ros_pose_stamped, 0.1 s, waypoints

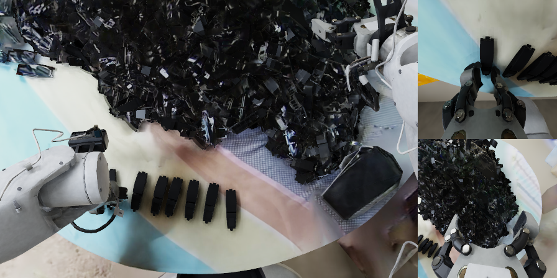R 559 -250 265, 80 12 -59, 16 -99 1, 120. L 340 211 15, 0 0 -100, -2 -100 0, 18. Camera 226 22 863, 24 -3 -97, -13 -99 0
right_pose: {position: {x: 0.5590, y: -0.2499, z: 0.2647}, orientation: {x: -0.889, y: -0.073, z: -0.452, w: 0.029}}
right_gripper: {position: 0.1202}
left_pose: {position: {x: 0.3402, y: 0.2111, z: 0.0153}, orientation: {x: 1.000, y: -0.009, z: 0.000, w: 0.001}}
left_gripper: {position: 0.0184}

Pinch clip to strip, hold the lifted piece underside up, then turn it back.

right_pose: {position: {x: 0.5469, y: -0.2398, z: 0.2587}, orientation: {x: -0.889, y: -0.073, z: -0.452, w: 0.029}}
right_gripper: {position: 0.0801}
left_pose: {position: {x: 0.3389, y: 0.2114, z: 0.0251}, orientation: {x: 1.000, y: -0.010, z: -0.002, w: -0.002}}
left_gripper: {position: 0.0000}
